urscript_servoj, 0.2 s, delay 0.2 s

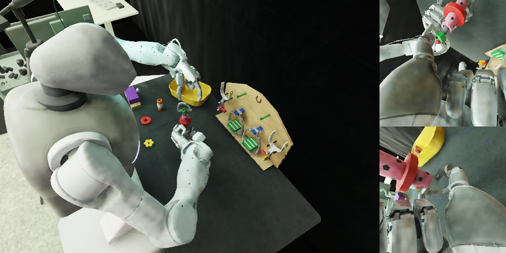R joints 43 -37 27 87 95 -47 -28, 412 35 99, 69 72 -7, 71 -69 -9, 65, tips -58 -59 202, -56 -138 201, -27 -79 96, -7 -82 91, 12 -87 82. L joints 81 -48 10 82 -90 25 30, 457 82 226, -35 -48 -80, 82 -58 -2, 73, tips -60 54 197, -61 141 197, -26 79 97, -7 82 92, 11 86 82. Camera 86 -554 926, 32 54 -78, 86 -51 0
servoj([0.7438, -0.6438, 0.4665, 1.5125, 1.6532, -0.8258, -0.4937]) # right
rq_move(81) # right
set_thumb([-0.058, -0.059, 0.202]) # right
set_index([-0.056, -0.138, 0.201]) # right
set_middle([-0.027, -0.079, 0.096]) # right
set_ring([-0.007, -0.082, 0.091]) # right
set_little([0.012, -0.087, 0.082]) # right
servoj([1.4096, -0.8437, 0.1760, 1.4310, -1.5637, 0.4382, 0.5234]) # left
rq_move(60) # left
set_thumb([-0.060, 0.054, 0.197]) # left
set_index([-0.061, 0.141, 0.197]) # left
set_middle([-0.026, 0.079, 0.097]) # left
set_ring([-0.007, 0.082, 0.092]) # left
set_little([0.011, 0.086, 0.082]) # left

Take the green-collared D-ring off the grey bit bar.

rq_move(198) # right
servoj([1.4391, -0.8224, 0.1494, 1.4354, -1.5709, 0.4542, 0.6266]) # left
rq_move(55) # left
set_index([-0.060, 0.141, 0.197]) # left
